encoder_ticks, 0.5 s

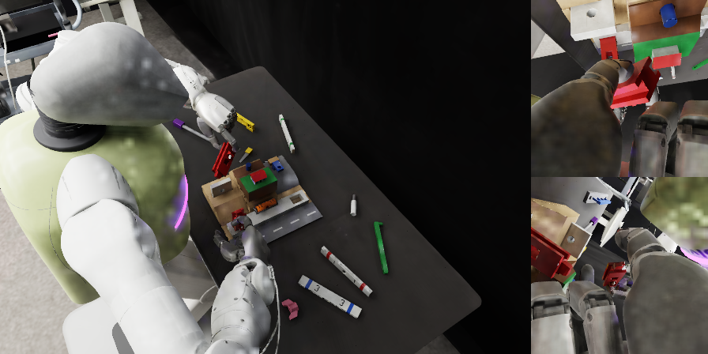R joints 109 -82 -65 125 -68 -15 21, 227 -124 149, -27 84 -48, -96 -18 22, 40, tips -44 -68 202, -41 -116 200, -20 -74 103, 1 -77 96, 20 -84 87. L joints 40 -69 35 120 -132 0 22, 345 86 192, 16 -43 -89, 54 -71 44, 23, tips -44 77 198, -42 109 198, -20 74 102, 0 76 96, 18 82 86. Camera 68 -598 1023, 30 52 -80, 86 -50 0
3287,1118,1304,3470,1279,1880,2283,40,-44,-68,202,-41,-116,200,-20,-74,103,1,-77,96,20,-84,87,2509,1261,2449,3418,547,2048,2301,23,-44,77,198,-42,109,198,-20,74,102,0,76,96,18,82,86

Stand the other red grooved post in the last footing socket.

3255,1091,1317,3481,1390,1883,2254,43,-44,-68,202,-41,-116,200,-20,-74,103,1,-77,96,20,-84,87,2509,1261,2449,3418,547,2048,2301,0,-44,77,198,-42,109,198,-20,74,102,0,76,96,18,82,86
